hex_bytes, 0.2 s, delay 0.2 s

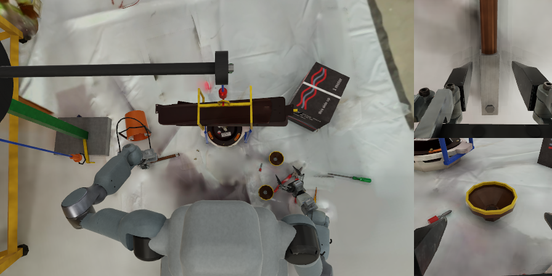R 310 1519 114, -41 38 83, 90 -1 44, 101. L -434 1563 165, -1 100 -2, 24 -1 -97, 42. Camera 1591, -6 98 19, 100 6 0

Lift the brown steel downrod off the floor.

80080080080080080000F8007FD811800800800FFF
